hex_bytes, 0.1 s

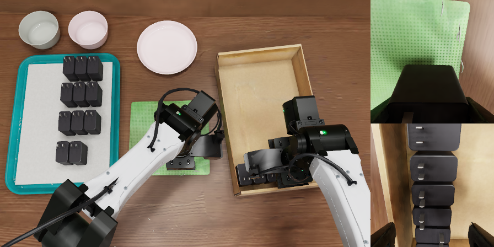R 234 746 113, 1 100 -1, -12 1 99, 63. L -7 794 152, -1 100 -1, 2 -1 -100, 56. Camera 877, 1 96 28, 100 -1 0

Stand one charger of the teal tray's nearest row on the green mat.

800800800800800800527803801807800800800919
